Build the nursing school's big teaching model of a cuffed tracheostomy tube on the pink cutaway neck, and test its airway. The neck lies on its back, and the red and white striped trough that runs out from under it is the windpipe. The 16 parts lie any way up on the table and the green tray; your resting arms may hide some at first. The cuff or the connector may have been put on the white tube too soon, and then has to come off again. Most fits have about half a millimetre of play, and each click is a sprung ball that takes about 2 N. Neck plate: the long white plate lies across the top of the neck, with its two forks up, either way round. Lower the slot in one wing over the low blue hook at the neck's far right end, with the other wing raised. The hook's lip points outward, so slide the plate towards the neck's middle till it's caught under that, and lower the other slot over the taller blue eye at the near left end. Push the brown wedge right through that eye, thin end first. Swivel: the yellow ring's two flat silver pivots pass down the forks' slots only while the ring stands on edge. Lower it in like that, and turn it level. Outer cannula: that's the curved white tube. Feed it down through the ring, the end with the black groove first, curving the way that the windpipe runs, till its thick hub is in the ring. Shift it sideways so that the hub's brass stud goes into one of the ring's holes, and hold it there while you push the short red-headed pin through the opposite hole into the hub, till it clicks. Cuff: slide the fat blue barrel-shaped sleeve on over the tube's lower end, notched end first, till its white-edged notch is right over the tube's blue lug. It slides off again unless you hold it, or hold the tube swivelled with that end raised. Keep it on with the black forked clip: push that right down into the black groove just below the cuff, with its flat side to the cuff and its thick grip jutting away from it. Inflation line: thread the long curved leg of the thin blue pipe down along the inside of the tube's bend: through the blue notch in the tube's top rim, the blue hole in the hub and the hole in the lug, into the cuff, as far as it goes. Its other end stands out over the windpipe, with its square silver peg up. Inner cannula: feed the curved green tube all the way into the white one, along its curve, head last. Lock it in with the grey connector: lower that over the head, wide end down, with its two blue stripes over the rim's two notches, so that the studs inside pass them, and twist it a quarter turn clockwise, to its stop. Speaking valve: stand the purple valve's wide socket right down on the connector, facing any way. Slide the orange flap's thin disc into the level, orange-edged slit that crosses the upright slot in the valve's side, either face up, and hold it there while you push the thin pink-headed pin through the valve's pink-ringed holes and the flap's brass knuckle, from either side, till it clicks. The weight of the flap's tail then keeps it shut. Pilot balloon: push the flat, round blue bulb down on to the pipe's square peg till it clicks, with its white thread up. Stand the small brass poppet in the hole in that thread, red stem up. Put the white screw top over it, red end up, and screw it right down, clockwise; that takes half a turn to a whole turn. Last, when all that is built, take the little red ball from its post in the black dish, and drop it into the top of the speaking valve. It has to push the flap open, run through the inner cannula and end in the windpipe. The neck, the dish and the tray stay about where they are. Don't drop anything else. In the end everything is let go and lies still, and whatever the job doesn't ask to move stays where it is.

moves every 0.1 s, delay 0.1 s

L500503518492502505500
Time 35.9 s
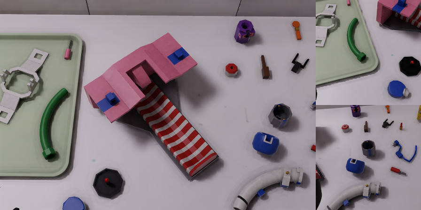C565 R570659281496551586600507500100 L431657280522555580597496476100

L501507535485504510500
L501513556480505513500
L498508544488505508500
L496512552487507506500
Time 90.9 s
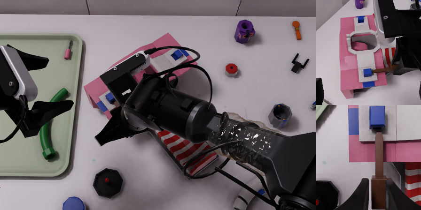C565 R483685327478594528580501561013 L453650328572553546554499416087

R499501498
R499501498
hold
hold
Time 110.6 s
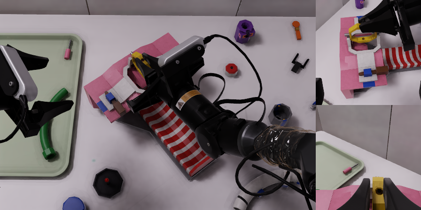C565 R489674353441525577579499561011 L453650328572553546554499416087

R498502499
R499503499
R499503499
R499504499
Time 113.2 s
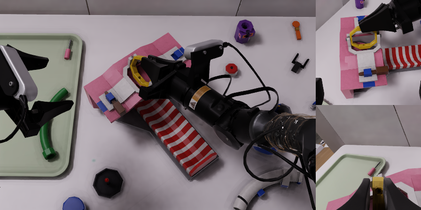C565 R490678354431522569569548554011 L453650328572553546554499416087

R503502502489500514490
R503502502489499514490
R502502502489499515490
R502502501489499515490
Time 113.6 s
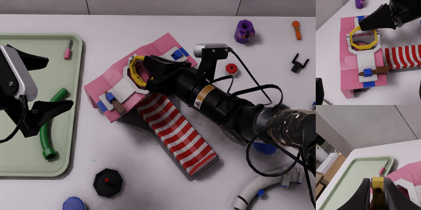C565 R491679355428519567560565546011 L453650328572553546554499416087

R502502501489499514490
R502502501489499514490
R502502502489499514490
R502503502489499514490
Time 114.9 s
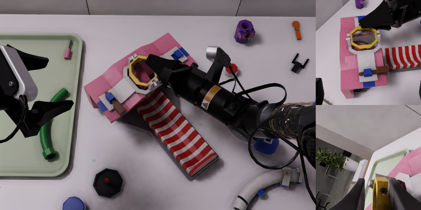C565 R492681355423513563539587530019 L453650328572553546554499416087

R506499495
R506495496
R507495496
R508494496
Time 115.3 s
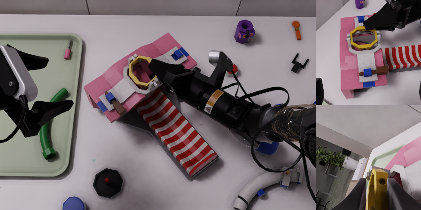C565 R493682353423514563539587529018 L453650328572553546554499416087

R508494495
R506494496
R504494498
R502495500
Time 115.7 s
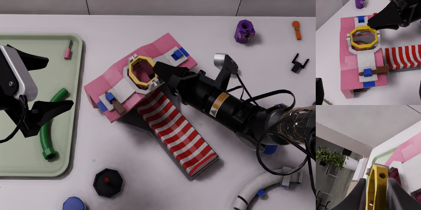C565 R495681351423514563539588529018 L453650328572553546554499416087

R501495501
R501495501
R501495501
R501496501
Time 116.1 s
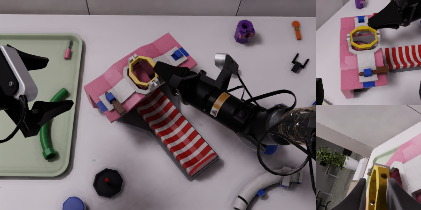C565 R496681351423513563539588529018 L453650328572553546554499416087

hold
hold
hold
hold
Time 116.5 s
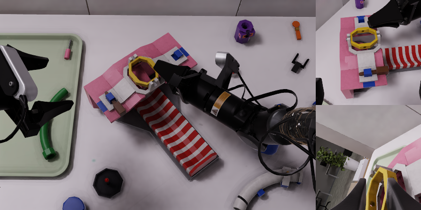C565 R496680351423512563539587530018 L453650328572553546554499416087

hold
hold
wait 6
R506504497505500490500
R512507495509500481500
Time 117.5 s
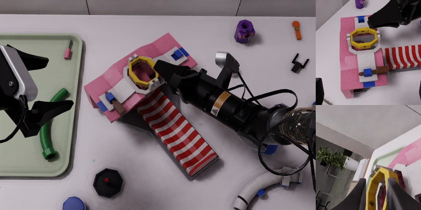C565 R496680351423513563540586531018 L453650328572553546554499416087

R520512491514499469500
R525516489516498462500
R526519487517496456500
R525521485517494454500
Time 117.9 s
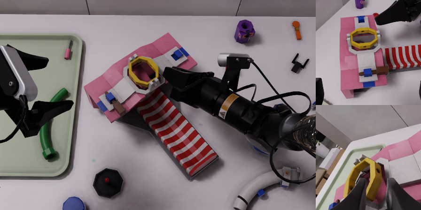C565 R503682349428527564564562545018 L453650328572553546554499416087

R525523484515491453506
R524524482512489453506
R525526479509486453510
R527528477506484453507
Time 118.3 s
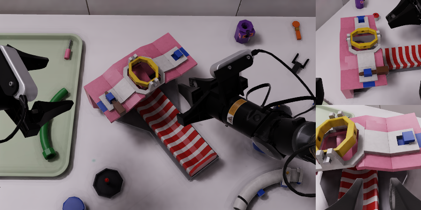C565 R512687345442550564578513561025 L453650328572553546554499416087

R531527473504480456509
R533526470503478458506
R534520465499476457500
R535515462496474454500
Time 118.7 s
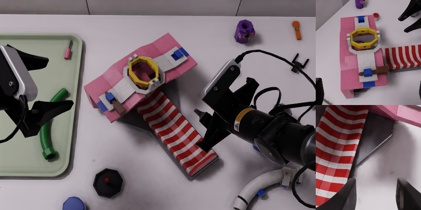C565 R523692337458571557558473577035 L453650328572553546554499416087

R536511457492473456500
R536506457491471458500
R536508455485469463500
R535511452480469467500
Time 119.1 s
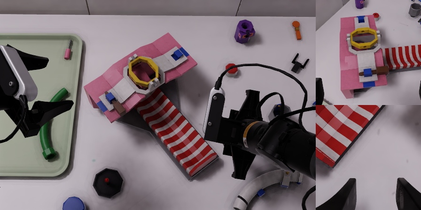C565 R533694327480588543517460590035 L453650328572553546554499416087

R538518454477472470500
R541523458476475473500
R536522467480481479500
R531522472482486483500
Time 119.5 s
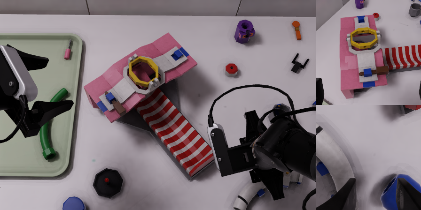C565 R545697314503598519474482595035 L453650328572553546554499416087

R521516481488493489500
R512510488492497494500
R507505493496500497500
R505504494497501497500
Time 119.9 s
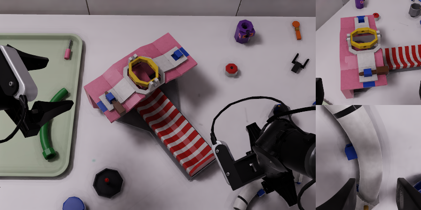C565 R551701310513599508461498592035 L453650328572553546554499416087

R504504494497501498500
R504504494497501498500
R503504495497501498500
R502503496
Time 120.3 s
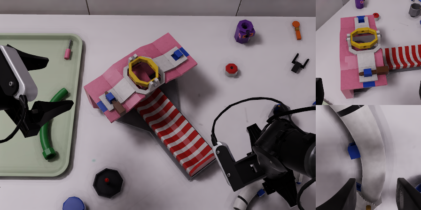C565 R551702309515599506461500592035 L453650328572553546554499416087

R501501498
hold
hold
hold
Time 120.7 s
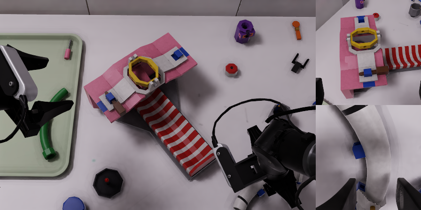C565 R552702308516599505461502592035 L453650328572553546554499416087

R500508501
R502514502
R501517503500501500500
R500513505
R499511506
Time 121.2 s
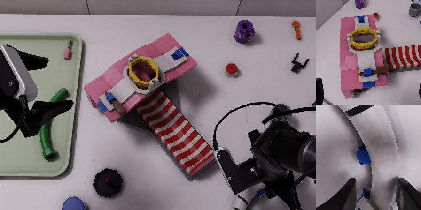C565 R553706307518598502462505593035 L453650328572553546554499416087

R500510505
R500510505
R500509504
R499507504
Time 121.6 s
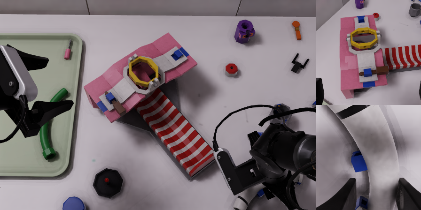C565 R554710308518598502463505593035 L453650328572553546554499416087

R499507504
R499508504
R499506504
R499503504
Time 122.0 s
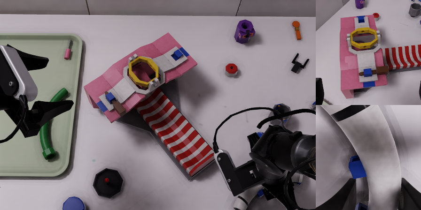C565 R554712308518598502463505593035 L453650328572553546554499416087

R499501504
R498501503
R498501503
R498501503
R499500503
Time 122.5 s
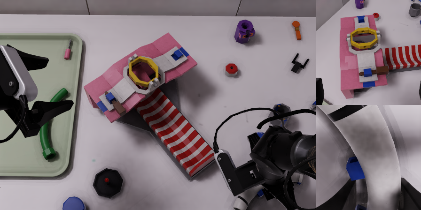C565 R554712308517598503463504593035 L453650328572553546554499416087

hold
hold
hold
hold
R500500500500501500480
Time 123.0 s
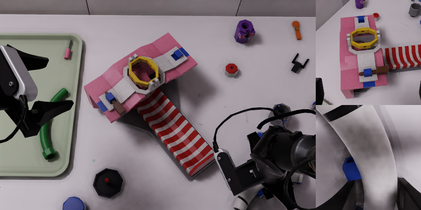C565 R554712309517599503462503593035 L453650328572553546554499416087

R500500500500501500480
R500500500500500500490
R500500500500500500490
R499500500500500500490
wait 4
R497486499500502501490
R495472499500503501490 L500501501
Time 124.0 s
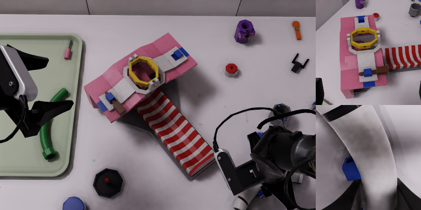C565 R554712309517599504463503593026 L453650328572553546554499416087

R479466497499518506490 L504507493501506509500
R464467494497531510490 L508514485503512517500
R447468501498540515490 L509519478508519528500
R438467509500543517490 L508520474512525534500
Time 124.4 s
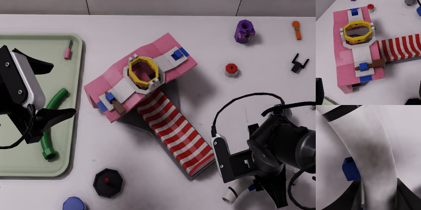C565 R547704308511599500483502599026 L455653325569560540546506412087

R433466522502543520490 L506518475516529536494
R432467531503542521490 L504515477519531536494
R432467529498542521490 L503513478520532535485
R430467525494542522490 L502511479521534534487
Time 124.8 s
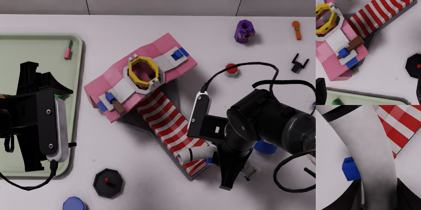C565 R530695314493600503526499597026 L457658316556577531512529405082

R428464519490541524490 L501510481520534534481
R426462515487540524490 L499511481520535533487
R427459515485536524490 L500511484520535532484
R428456516485534525490 L502510487521536531489
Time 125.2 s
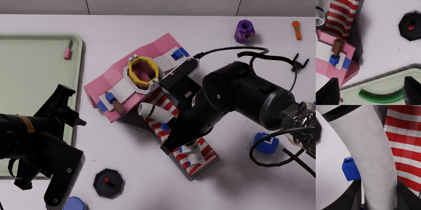C565 R505685322468594505569520570026 L458661309535589531454545423055

R433456514485529523490 L507506491523538528494
R438457512485525522490 L511504493524539527500
R450463507486519519490 L516502496526539525500
R460469502487514516490 L519501498528539524500
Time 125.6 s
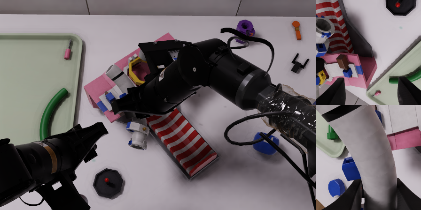C565 R484674328448585505580547538026 L461663305523588541415539464047

R475478499492508510490 L519503502529536526500
R485485497496503506490 L518505506531534528500
R492489497499500503490 L513506511531528528500
R495491497 L507506515531523528500
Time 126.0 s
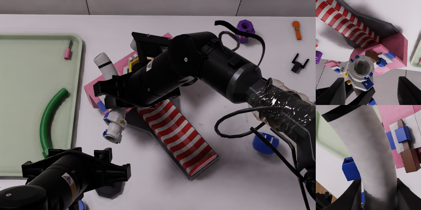C565 R477670328441581504579556525026 L468663305521578559402517512047

R495490497 L504503515526516522500
R495490497 L503500513522512518500
R496492498 L502499508514507511500
R497494499 L500500505508504507500
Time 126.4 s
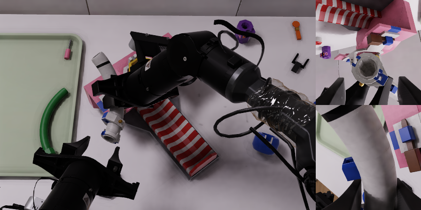C565 R476670328440580503578557525026 L470664309517564575406489531047

R499496499 L499501502504501504500
R500497500 L499502501503501503500
R500498500 L499502501502500503500
L499501502502500503500
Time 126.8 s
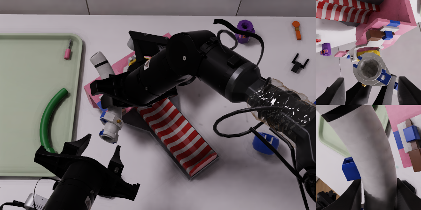C565 R476669328440580503578558525026 L470664309517562577407486533047

L499501501502500503500
hold
hold
hold
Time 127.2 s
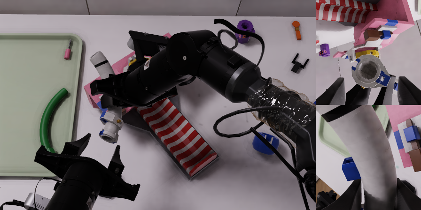C565 R476669328439580503577558525026 L470664309516561578407483532047

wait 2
L502504505500501498500
L503507509500501496500
L505509510500501495500
L505507507499501496500
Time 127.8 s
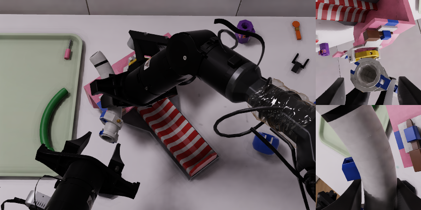C565 R476668328439579503577558525026 L470665311516560578407483533047

L504506506
L504505506
L503506507
L503505506
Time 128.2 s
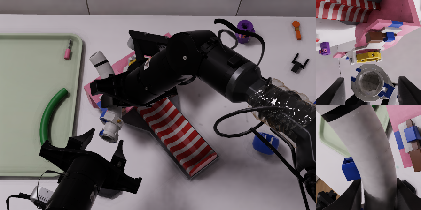C565 R476668328439579503577558526026 L471667313518560578407486533047

L503505505
L503505505
L502504504
L501502502
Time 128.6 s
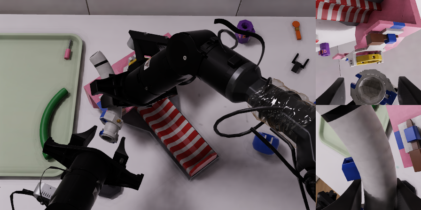C565 R476668328439579503577558526026 L472669315519560578407486533047

hold
hold
hold
L501501500500501499477
L501501500500501499477
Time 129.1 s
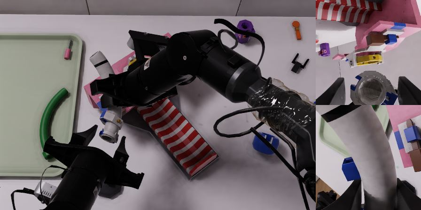C565 R476668328439579503577558526026 L472669315519560578407486533041

L501500500500500499488
L500500500500500499490
L500500500500500499490
L500500500500500499490
hold
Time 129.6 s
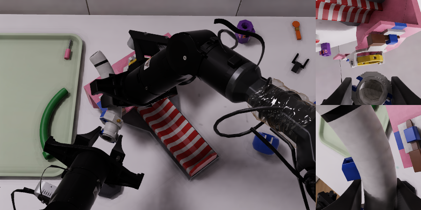C565 R476668328439580503577558525026 L472669315519559578407486534034

hold
hold
hold
R500499500500500500514
R500499500501499500510
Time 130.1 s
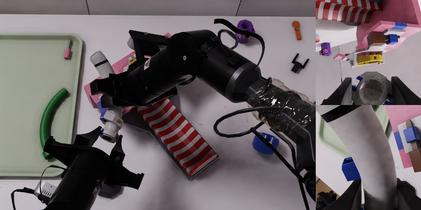C565 R476668328439580503577558525028 L472669315520559578407487534034

R504495501500500500505
R509493501 L500498501
R513489501 L500498501
R515485501 L500498501
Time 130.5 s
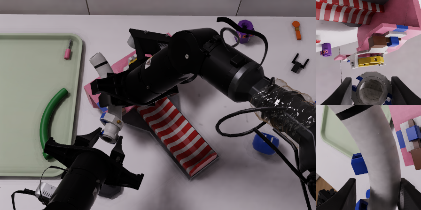C565 R477666327439579503577558527035 L472670315520560578407488534034

R512489502
R508496503
R505502503
R504504503
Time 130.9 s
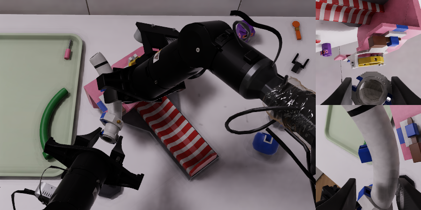C565 R479662327438579503576559527035 L472670315520560578407488534034

R503504503
R503503502
R502503501
R502503501
